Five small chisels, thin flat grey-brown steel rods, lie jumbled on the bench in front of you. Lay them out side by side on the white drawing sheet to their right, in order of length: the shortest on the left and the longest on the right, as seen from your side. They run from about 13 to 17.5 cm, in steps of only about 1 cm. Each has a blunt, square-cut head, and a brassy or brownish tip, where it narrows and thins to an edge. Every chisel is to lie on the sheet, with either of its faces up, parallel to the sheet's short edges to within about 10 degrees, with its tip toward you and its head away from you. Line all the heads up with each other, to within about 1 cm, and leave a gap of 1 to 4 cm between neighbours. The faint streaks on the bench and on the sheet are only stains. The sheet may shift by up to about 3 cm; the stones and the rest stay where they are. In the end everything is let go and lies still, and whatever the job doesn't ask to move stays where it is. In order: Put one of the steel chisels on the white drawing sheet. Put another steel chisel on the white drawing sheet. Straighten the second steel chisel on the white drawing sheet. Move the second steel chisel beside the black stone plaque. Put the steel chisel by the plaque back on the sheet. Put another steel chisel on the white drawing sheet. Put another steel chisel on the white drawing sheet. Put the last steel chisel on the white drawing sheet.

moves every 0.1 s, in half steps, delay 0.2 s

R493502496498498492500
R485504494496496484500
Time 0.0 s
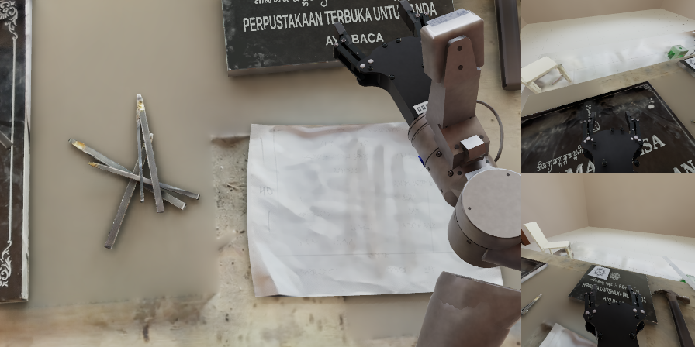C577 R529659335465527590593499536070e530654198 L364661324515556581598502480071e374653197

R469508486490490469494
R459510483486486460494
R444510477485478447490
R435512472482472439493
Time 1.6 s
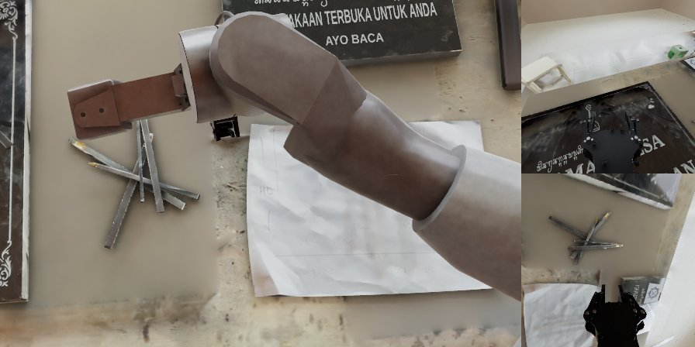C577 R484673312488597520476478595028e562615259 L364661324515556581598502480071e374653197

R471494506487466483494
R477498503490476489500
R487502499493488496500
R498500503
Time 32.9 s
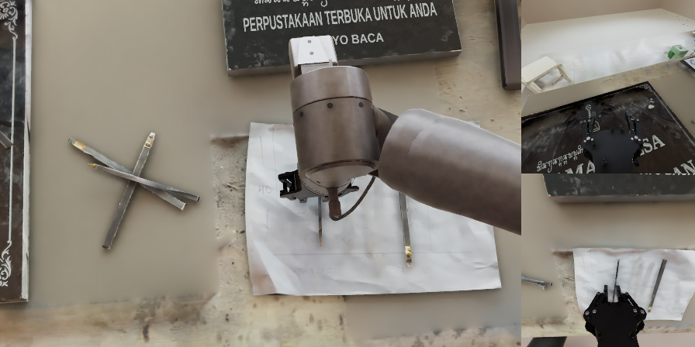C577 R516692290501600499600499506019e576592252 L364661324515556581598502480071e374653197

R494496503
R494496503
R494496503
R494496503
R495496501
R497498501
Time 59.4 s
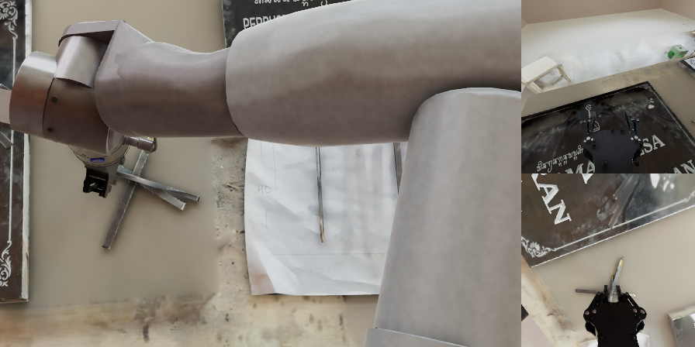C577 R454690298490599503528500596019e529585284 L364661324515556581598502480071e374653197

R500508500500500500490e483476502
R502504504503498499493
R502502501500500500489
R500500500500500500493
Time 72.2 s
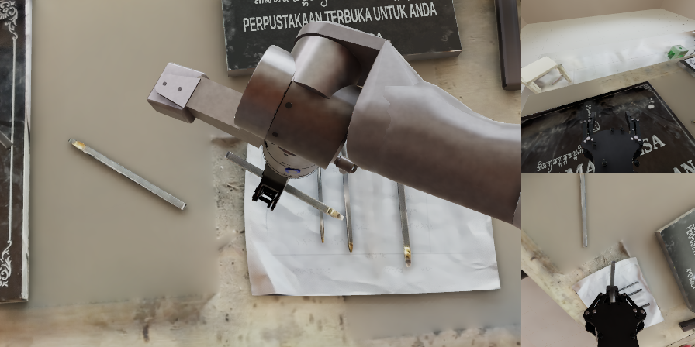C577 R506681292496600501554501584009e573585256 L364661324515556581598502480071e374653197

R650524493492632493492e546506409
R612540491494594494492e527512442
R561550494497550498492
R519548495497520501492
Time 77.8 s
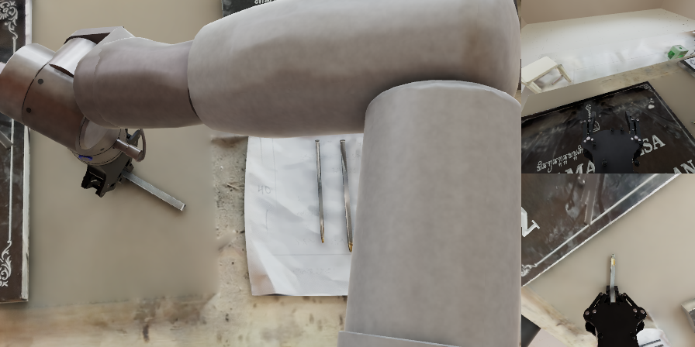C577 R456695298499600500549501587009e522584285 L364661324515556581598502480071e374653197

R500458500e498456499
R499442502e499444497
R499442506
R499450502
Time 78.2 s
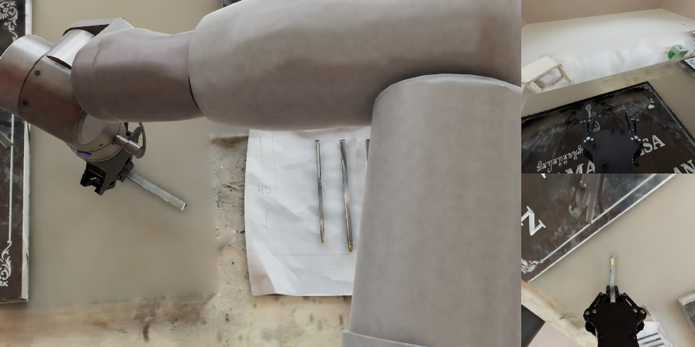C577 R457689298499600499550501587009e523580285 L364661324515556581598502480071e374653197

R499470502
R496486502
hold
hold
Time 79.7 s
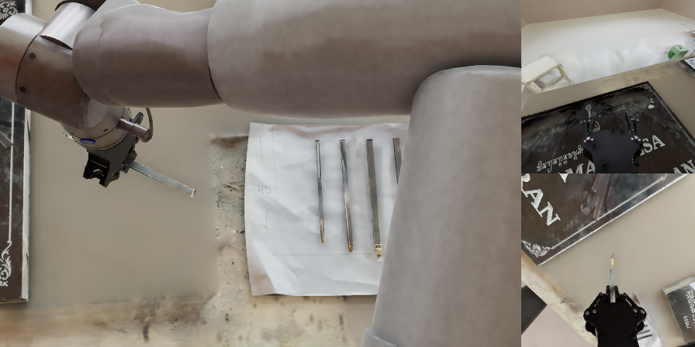C577 R461681298499600500539500592009e528573283 L364661324515556581598502480071e374653197

R604498493504442498492
R620500489501434498492
R629500485499428497492
R638500486500426496492e595474440
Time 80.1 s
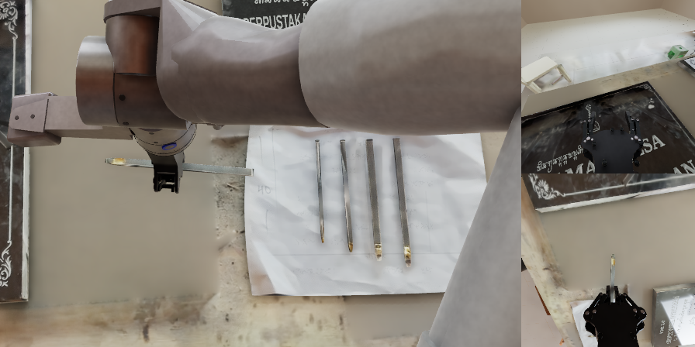C577 R477680296498600500500500600009e540566278 L364661324515556581598502480071e374653197

R637498487501426498492e624512426
R636502482499424502492e644546403
R639502479498422499492e641564385
R639504479498422499492e623574373
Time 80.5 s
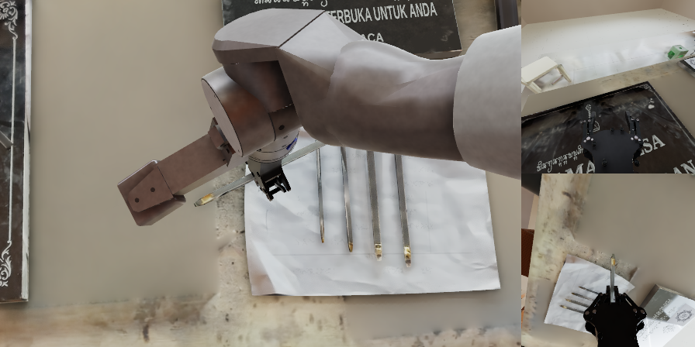C577 R502680294499600501448499585009e558562266 L364661324515556581598502480071e374653197

R633504483499426502492
R621502487501432503492
R618504488501436503492
R601516489499444502492
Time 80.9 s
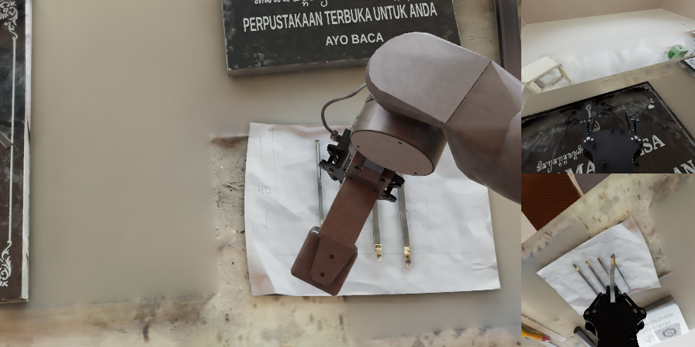C577 R529681290500600500409500541009e580574244 L364661324515556581598502480071e374653197

R587526490500454500492
R562540490500466500492e507534467
R543552490499480502492e502524489
R521552484495490501492
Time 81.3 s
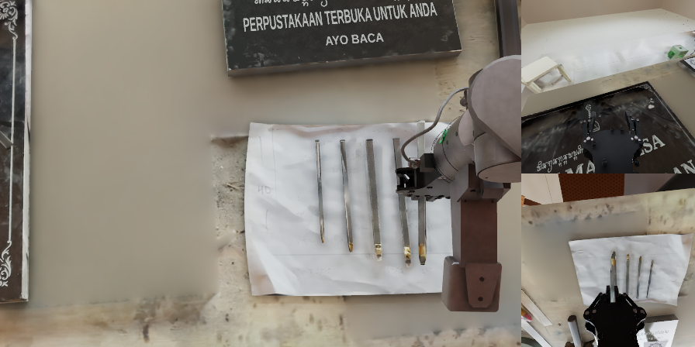C577 R548684289500600501400500502009e586583229 L364661324515556581598502480071e374653197

R509546484494498499492
R501524494
R502512492e501508498
R501504494e501508494
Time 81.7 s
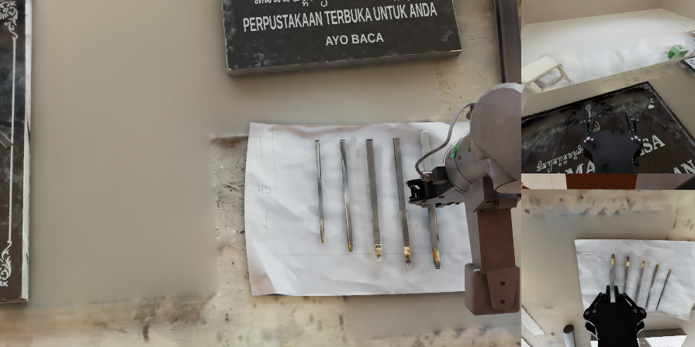C577 R552692288499600501400499496009e586585229 L364661324515556581598502480071e374653197

R502504492
R504504493
R503504495
hold
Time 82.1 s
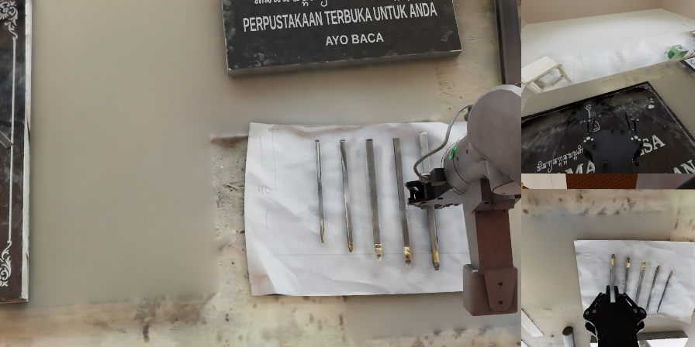C577 R552693288500600500400500496009e586586229 L364661324515556581598502480071e374653197

hold
hold
hold
R500502500
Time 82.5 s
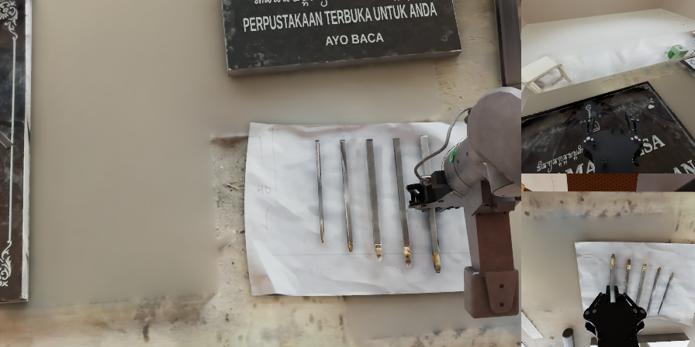C577 R552693288500600500400500496009e586586229 L364661324515556581598502480071e374653197

R501504498
R501502498500500500514
R500500500500500500514
R500490500500500500512
R500482500
R496464502
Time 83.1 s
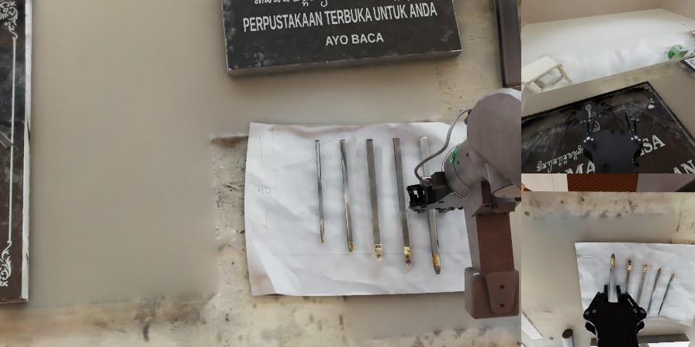C577 R553693287500600499400500495020e586586229 L364661324515556581598502480071e374653197

R495452504
R484438519503500502511
R473428531503500502511
R464436542503498502519
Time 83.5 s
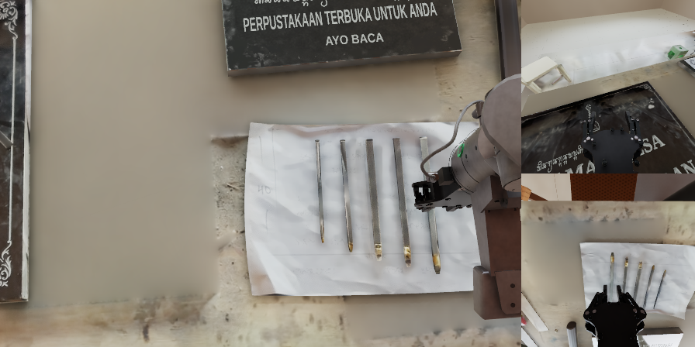C577 R552686287500600499400500496024e586586227 L364661324515556581598502480071e374653197

R458448548503498499514
R469464537501500498513
R477474531503498499507e493498528
R491488516e497506510
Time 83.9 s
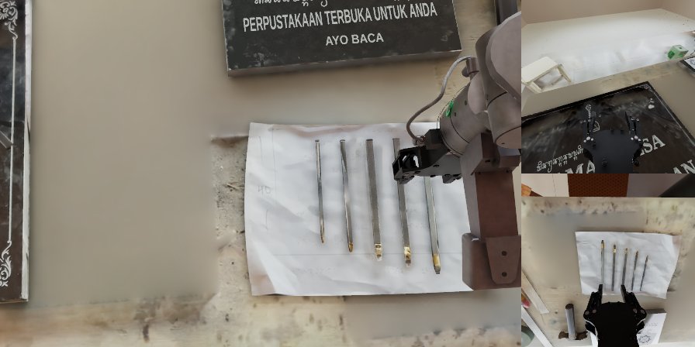C577 R545675294499600499400499495044e585584231 L364661324515556581598502480071e374653197

R495500501
R499504497
hold
hold
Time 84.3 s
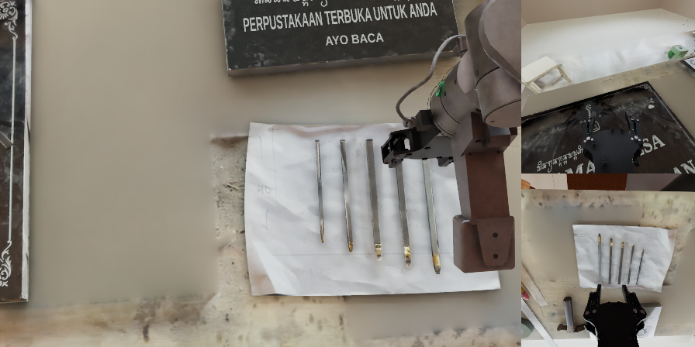C577 R543672297499600500400499495049e585583233 L364661324515556581598502480071e374653197

hold
hold
hold
hold
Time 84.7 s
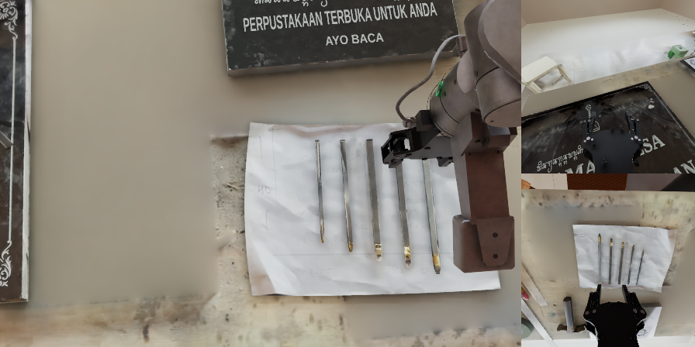C577 R543673297499600500400499495049e585583234 L364661324515556581598502480071e374653197

hold
hold
hold
hold
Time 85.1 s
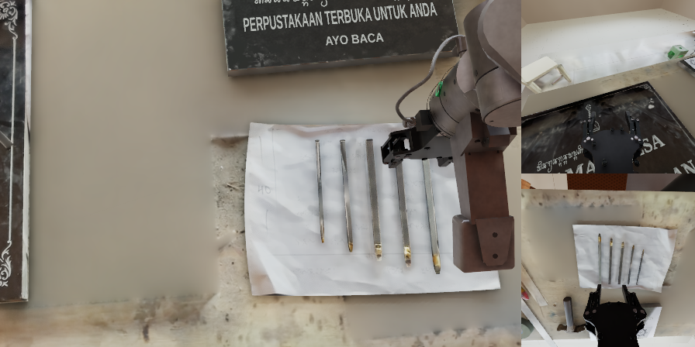C577 R543673297499600500400499495049e585583234 L364661324515556581598502480071e374653197

hold
hold
hold
hold
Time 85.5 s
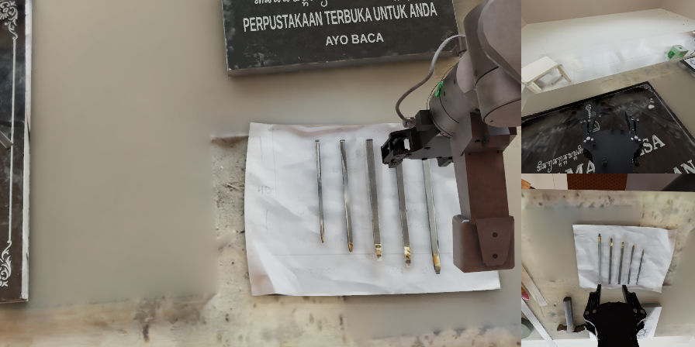C577 R543673297499600500400499495049e585583234 L364661324515556581598502480071e374653197

done
